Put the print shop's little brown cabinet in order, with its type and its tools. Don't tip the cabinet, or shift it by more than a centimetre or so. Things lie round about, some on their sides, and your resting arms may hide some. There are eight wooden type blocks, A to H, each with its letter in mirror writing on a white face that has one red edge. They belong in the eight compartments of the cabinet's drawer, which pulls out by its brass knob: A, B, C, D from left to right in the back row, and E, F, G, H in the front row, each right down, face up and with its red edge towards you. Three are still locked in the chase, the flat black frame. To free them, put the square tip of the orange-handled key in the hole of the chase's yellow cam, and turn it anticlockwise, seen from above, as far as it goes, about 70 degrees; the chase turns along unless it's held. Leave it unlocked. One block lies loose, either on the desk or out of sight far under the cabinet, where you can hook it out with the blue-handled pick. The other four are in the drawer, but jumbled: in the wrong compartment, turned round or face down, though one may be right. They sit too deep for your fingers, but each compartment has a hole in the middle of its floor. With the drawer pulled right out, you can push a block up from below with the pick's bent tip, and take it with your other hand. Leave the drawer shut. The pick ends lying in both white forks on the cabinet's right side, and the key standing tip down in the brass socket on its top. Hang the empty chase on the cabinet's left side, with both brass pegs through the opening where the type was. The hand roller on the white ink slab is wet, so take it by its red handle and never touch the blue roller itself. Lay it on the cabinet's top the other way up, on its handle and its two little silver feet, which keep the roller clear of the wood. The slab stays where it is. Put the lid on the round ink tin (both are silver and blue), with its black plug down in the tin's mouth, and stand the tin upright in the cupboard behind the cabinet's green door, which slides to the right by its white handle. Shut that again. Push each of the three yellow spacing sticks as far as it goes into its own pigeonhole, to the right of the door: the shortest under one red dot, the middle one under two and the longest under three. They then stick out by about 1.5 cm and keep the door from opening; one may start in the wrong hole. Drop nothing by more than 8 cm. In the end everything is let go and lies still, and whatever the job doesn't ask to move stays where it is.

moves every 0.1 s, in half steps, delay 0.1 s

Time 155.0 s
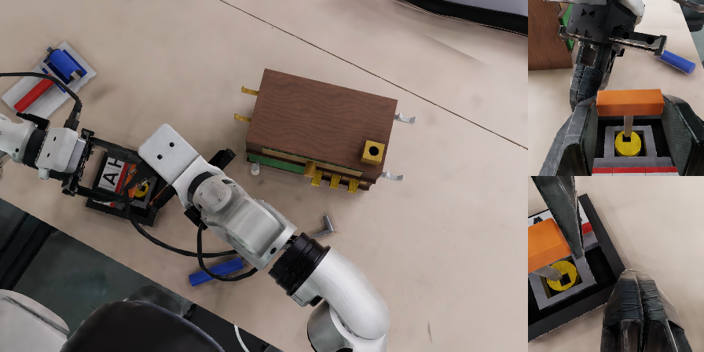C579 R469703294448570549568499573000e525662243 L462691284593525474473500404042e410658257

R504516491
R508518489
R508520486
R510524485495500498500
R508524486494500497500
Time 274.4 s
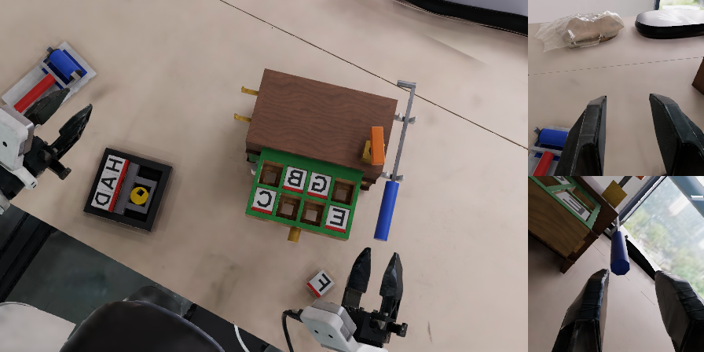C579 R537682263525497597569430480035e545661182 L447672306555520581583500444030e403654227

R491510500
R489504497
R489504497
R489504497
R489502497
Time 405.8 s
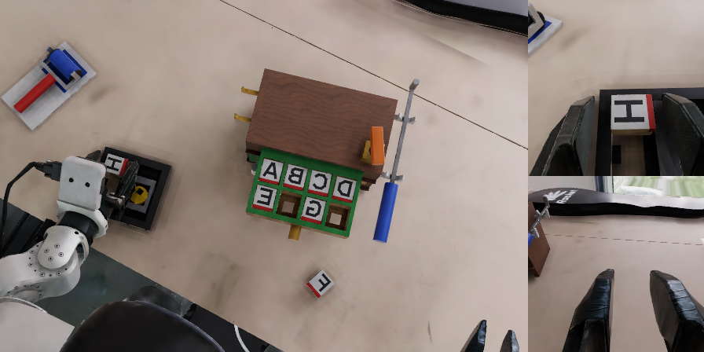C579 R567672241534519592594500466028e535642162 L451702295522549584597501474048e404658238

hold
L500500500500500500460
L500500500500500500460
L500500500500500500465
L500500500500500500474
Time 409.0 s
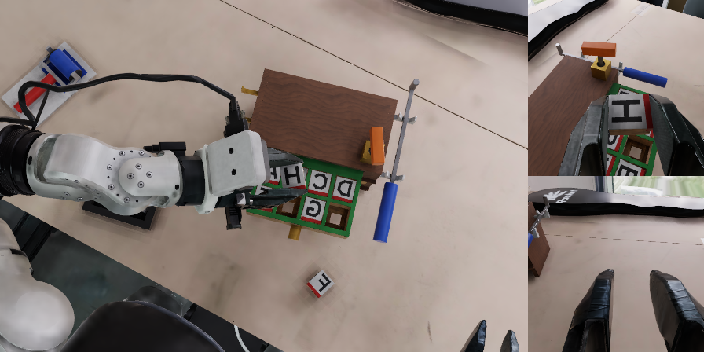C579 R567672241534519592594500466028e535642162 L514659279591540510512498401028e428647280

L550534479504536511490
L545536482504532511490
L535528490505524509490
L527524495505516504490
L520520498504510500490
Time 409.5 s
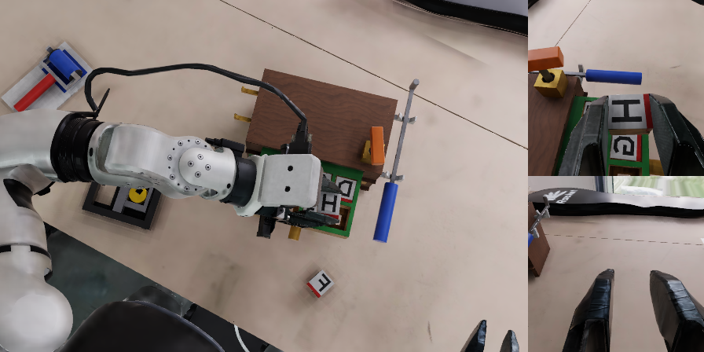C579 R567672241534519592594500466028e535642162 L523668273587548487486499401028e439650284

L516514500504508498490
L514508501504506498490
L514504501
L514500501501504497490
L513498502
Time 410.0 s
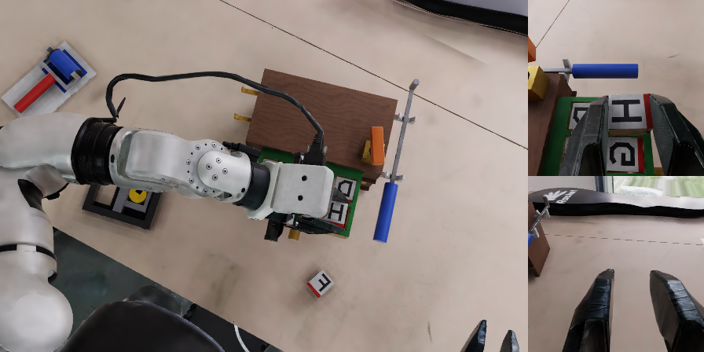C579 R567672241534519592594500466028e535642162 L526674271584551482480500402028e443652284

L514500504501504497490
L513498502
L509494504
L508486507
L506486506
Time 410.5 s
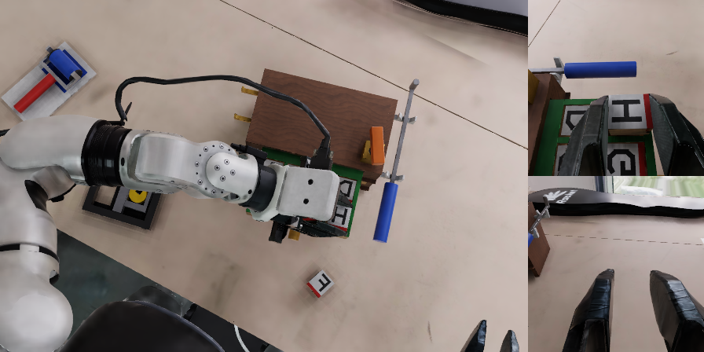C579 R567672241534519592594500466028e535642162 L527676271584551480478500403028e444653283

L506486506
L506486506
L506486506
L506486506
L506486503
L504488503
L503494501
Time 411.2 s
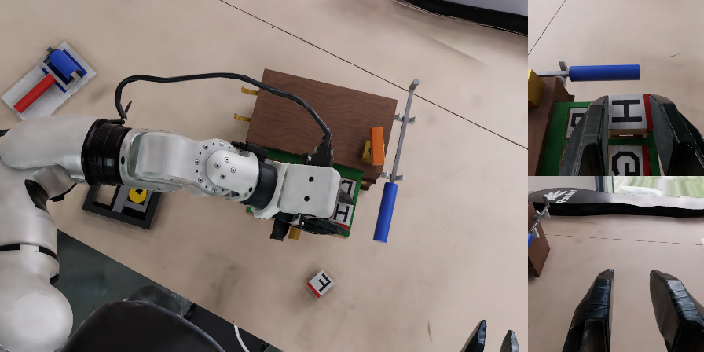C579 R567672241534519592594500466028e535642162 L527675272584550481478500402028e444653283

hold
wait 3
L502502499499502498490
L503506496499504494490
L503506496499504494490
L501510497
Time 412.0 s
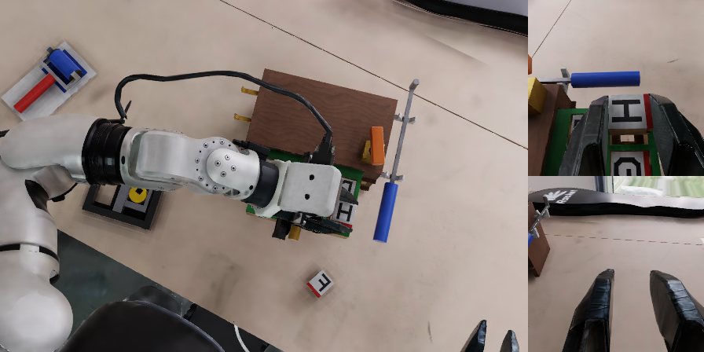C579 R567672241534519592594500466028e535642162 L528674272586547480477500403028e444653283

L498508496
L498510496
L496510497
L496510497
L498510496
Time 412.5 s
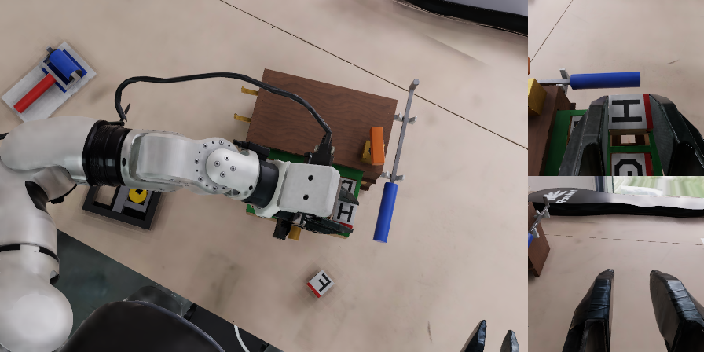C579 R567672241534519592594500466028e535642162 L528675271586547479476501403028e444654283

L499510498
L500510500
L500510500
L500510500
L499510498
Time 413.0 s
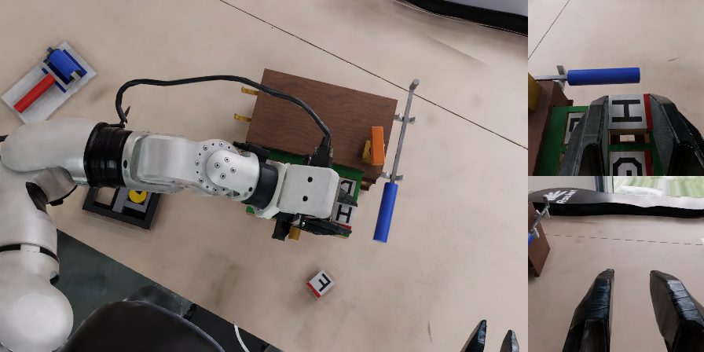C579 R567672241534519592594500466028e535642162 L528676271586547479476501403028e443655283

L499514498
L497516499
L500500500500500500490
hold
hold
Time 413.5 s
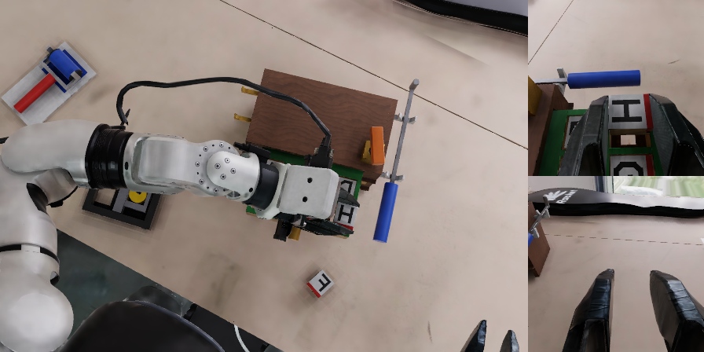C579 R567672241534519592594500466028e535642162 L528676271587545479476501403028e443655283

hold
L500498500
L500496500
L496496500500500504490
L494498501499500507490
L491498500500500509490
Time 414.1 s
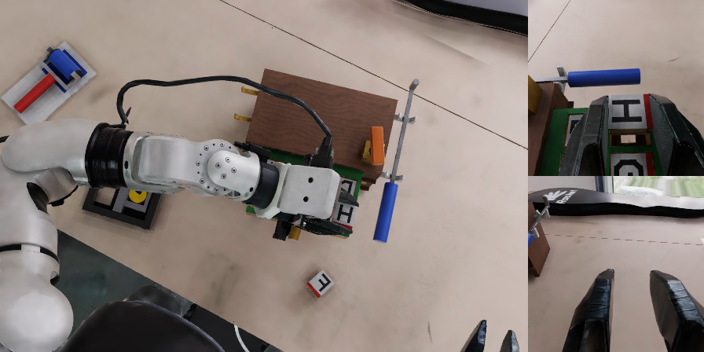C579 R567672241534519592594500466028e535642162 L528676271586547479476501403028e444655283

L490498503500498509490
L492498502499498507490
L496498502
L500496500
hold
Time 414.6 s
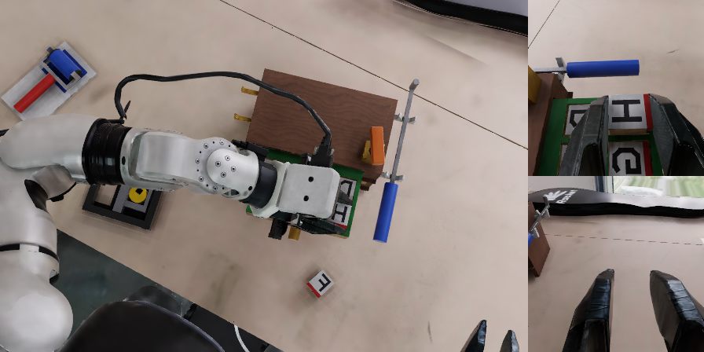C579 R567672241534519592594500466028e535642162 L527676272583552480476500403028e444653283

hold
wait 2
L501498502
L501502502
L501504502
L501506502
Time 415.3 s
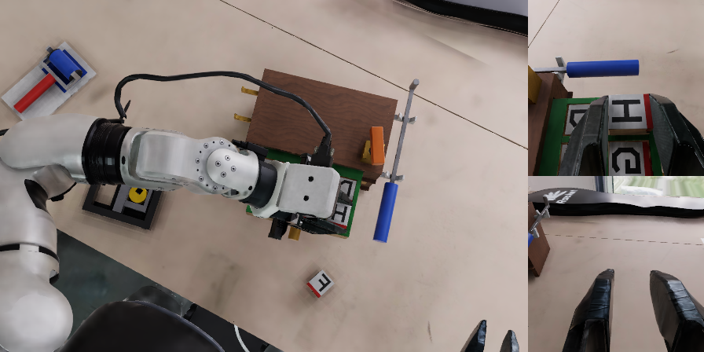C579 R567672241534519592594500466028e535642162 L527676272583552480476500403028e444653283

L501510502
L500514500
L501516502
L500516500
L500516500
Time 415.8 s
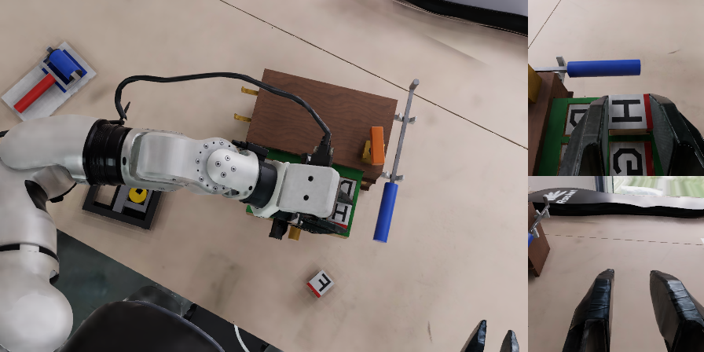C579 R567672241534519592594500466028e535642162 L527677272584551480477500403028e444653283

L499512498
L499510498
L499508498
L499508498
L499508498
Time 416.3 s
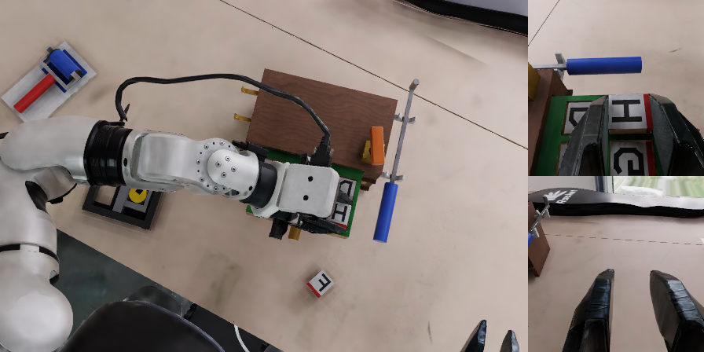C579 R567672241534519592594500466028e535642162 L527678272584551480477500403028e444654283

L499506498
hold
hold
hold
hold
R500500500500500500520 L500500500500500500514
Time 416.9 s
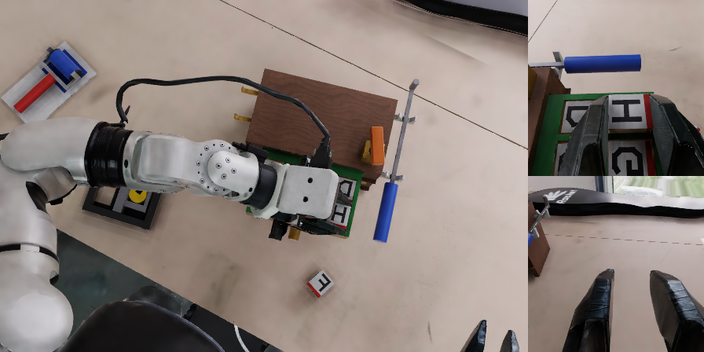C579 R567672241534519592594500466028e535642162 L527679272584551480477500403028e443654283

R500500500500500500520 L500500500500500500514
R500500500500500500512 L500500500500500500512
hold
hold
hold
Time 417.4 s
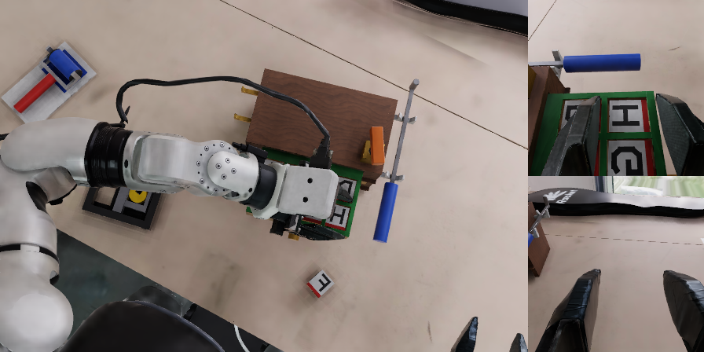C579 R567672241534519592594500466048e535642162 L527679272583551480477500403040e443654283

hold
R473510513493484499500 L498492501
R447520524488470500500 L496484502
R451518522491474500500 L496484502
R446522523489472501500 L495468503
R437524527489466501500 L490456503
R450520521489472501500 L492462502
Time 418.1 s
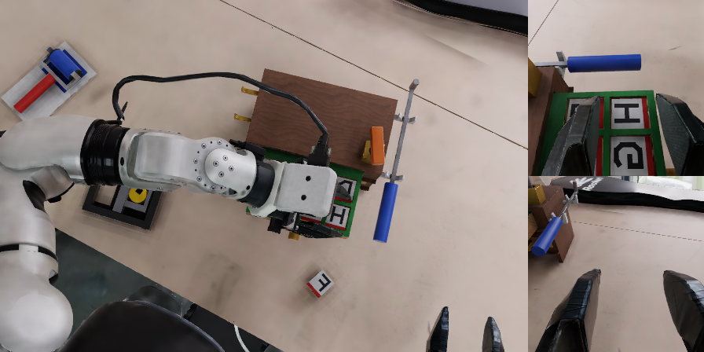C579 R559676246518525595598499482048e538641164 L526677272583552480477500403040e442653283

R448524517489472501500 L481454508490492485500
R440528519487466500500 L468442517481484474500
R427532524483458498500 L459430525478478464500
R424534519480458497500 L462426523479478461500
R427536513477460496500 L460434527480476463500
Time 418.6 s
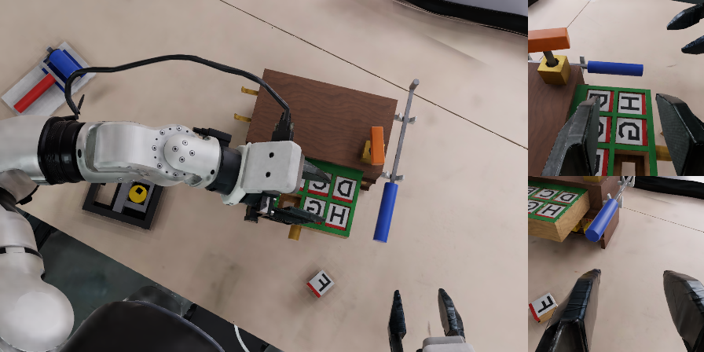C579 R546680251493534594600497508048e543641169 L519668276590540484486493401040e432651280

R430536506477460496500 L456440531481474465500
R436536501477460495500 L448448538484470466500
R439536497474460494500 L441452542487466468500
R446536493473464492500 L435458544492464473500
R451536490472466490500 L434462545495462475500e445476446
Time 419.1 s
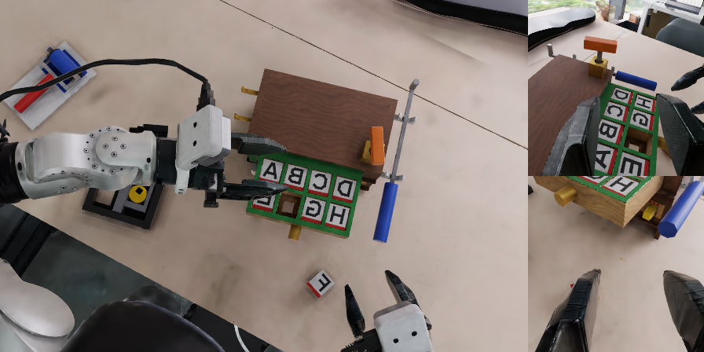C579 R532686255467549581592496540048e549641177 L505661285598519506510479403040e416649270

R466528489478476494500 L456468533498474480500e465488462
R474524487479478491500 L456470531502474483500
R479522486478480489500 L449480532503474489500
R479518491480478488500 L445488532501472493500
R488516491485488493500 L471478523504482491500
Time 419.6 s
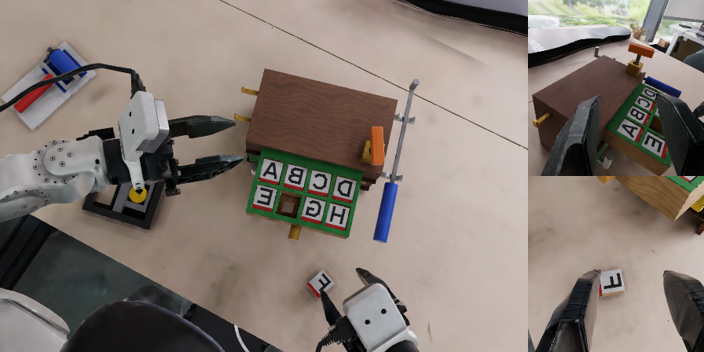C579 R526690254458561568584497555048e552642182 L493660291596513525527475407040e408645261

R489520492488492495500 L477480517505486493500
R489520497491492496500 L475492513503486496500
R489520501493490495500 L471500514502486499500
R492520498493492495500 L477494512504488498500
R495518498494494497500 L482494510504492498500
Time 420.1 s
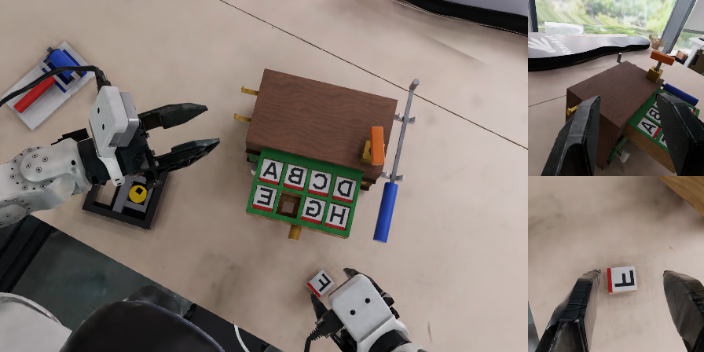C579 R523694253455567559579499561048e553645185 L487659295592510537538475411040e405642257

R497516499495496496500 L483496507502492499500
R498512501495496496500 L483498507502492499500
R498512501495496496500 L483500507500492500500
R496510502496496497500 L485500506502492499500
R498508501 L490500503
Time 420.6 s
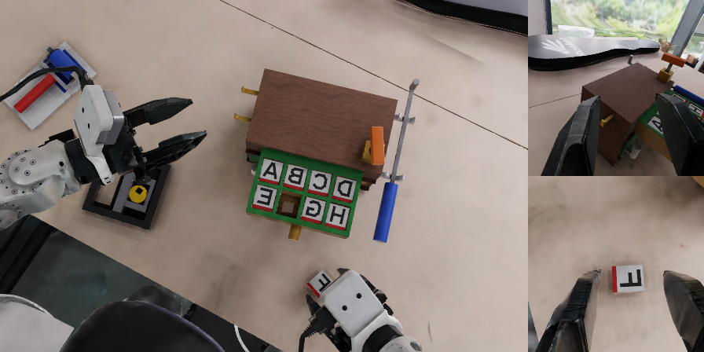C579 R522696253455569556577499563048e553647187 L483659297590509542543475413040e404641254

R501504502 L495498503
hold
hold
hold
L499504498
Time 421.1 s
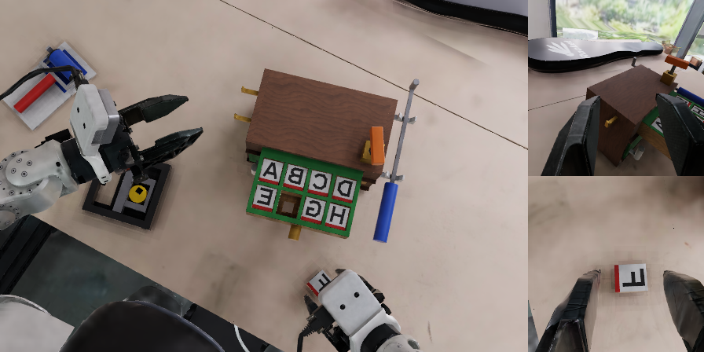C579 R521697253454570555577500564048e553648187 L482659297590508543544476414040e404641254

hold
hold
hold
hold
R496510502500496500500
R493518504500494500500
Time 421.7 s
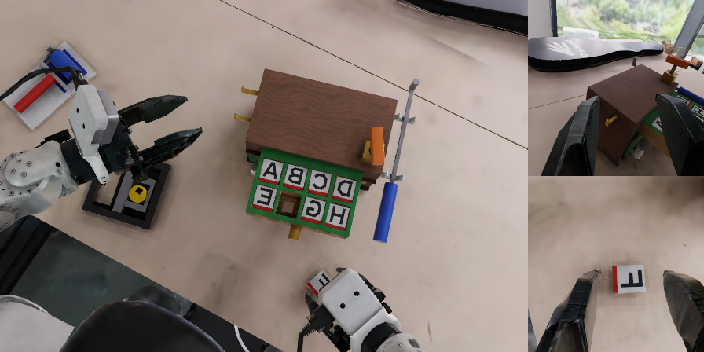C579 R522697254454570555577499564048e553648187 L482659297590508544544476414040e404641254

R493522504500492500500
R496516502
R498512501
R497512504
R496514505
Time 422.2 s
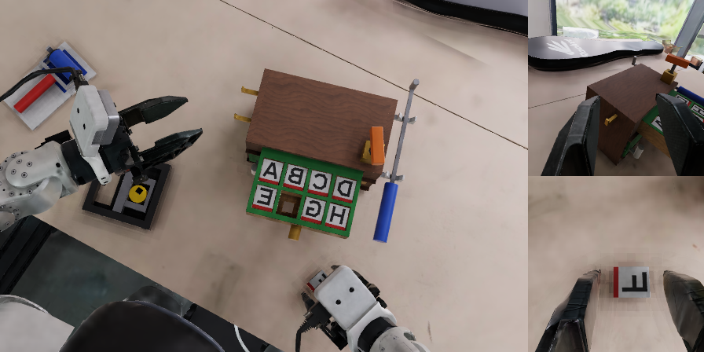C579 R521701254453570553574500567048e553652189 L482659297590509544544475414040e404641254

R494516506
R496514505
R497506504
hold
hold
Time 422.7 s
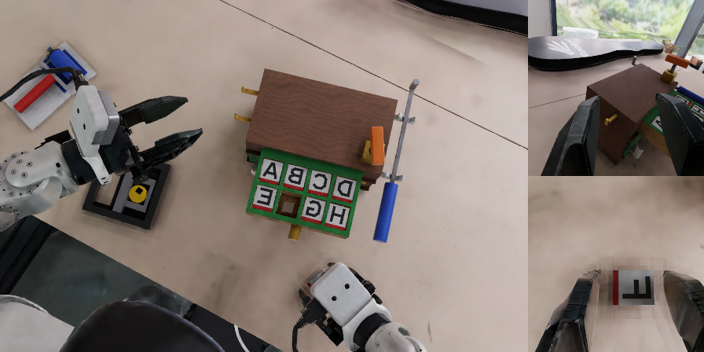C579 R520703255452570553574500567048e552654190 L482659297590509544544475414040e404641254

hold
R500500500500500500460
R500500500500500500460
R500500500500500500466
R500500500500500500474
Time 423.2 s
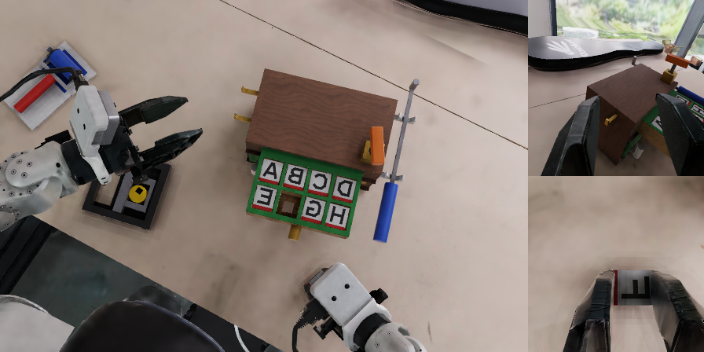C579 R520703255452570553574500567027e552654190 L482659297590509544544475414040e404641254

R500500500500500500474
R500500500500500500474
R500488500
R500476500
R500460500502498499490
R498450501
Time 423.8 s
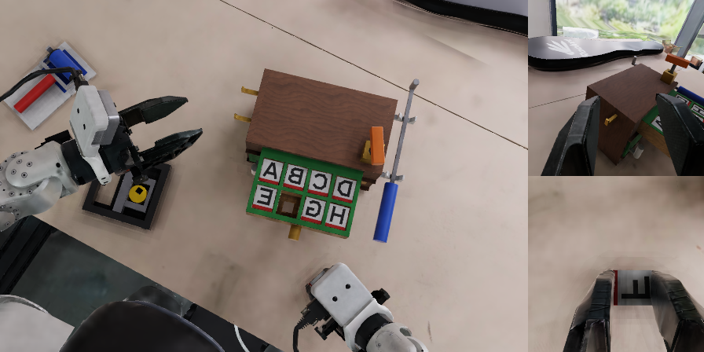C579 R520700255453571553574499568027e553651190 L482659297590509544544475414040e404641254

R500422504505494488490
R502396508508488477490
R505382513510484472490
R506384515508482477490
R512398534509480495490
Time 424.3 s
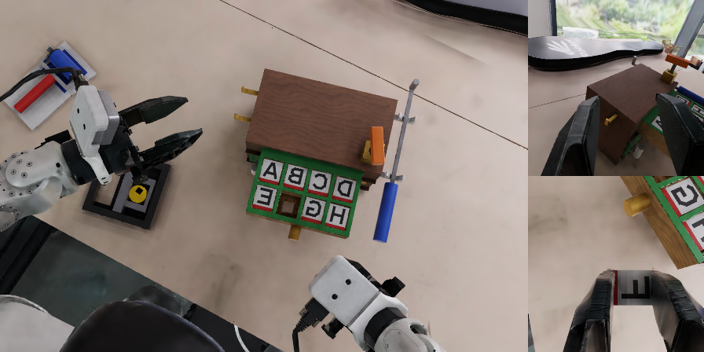C579 R522681258459573554567484573027e556642193 L482659297590509544544475414040e404641254

R520412553509480513490
R518438570506480528490
R517460573503480530490
R492488561494474522490
R474506548488470511490
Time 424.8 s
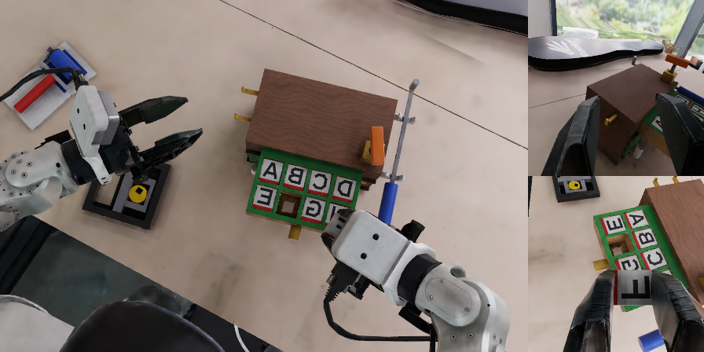C579 R521664272437562547552488585027e557642206 L482659297590509544544475414040e404641254

R457520530484468500490
R458526519483472493490
R465524510486478492490
R475524509490486494490
R483524507494490497490
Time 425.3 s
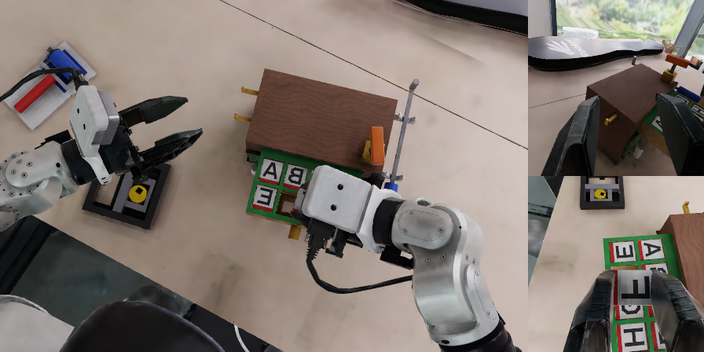C579 R511668276431567527532496595027e555645220 L482659297590509544544475414040e404641254

R488518507496492497490
R489512508498494496490
R489508508499494498490
R490508508499496498490
R490506508499496498490
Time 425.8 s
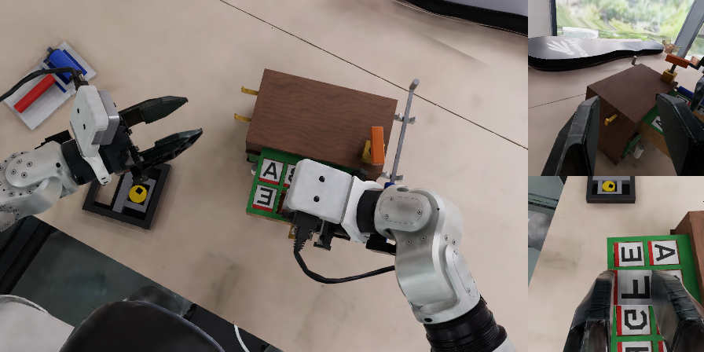C579 R509673276431569520527500596027e553646224 L482659297590509544544475414040e404641254

R490506508501494497490
R493502508
R497498506
R498494505
R498492505
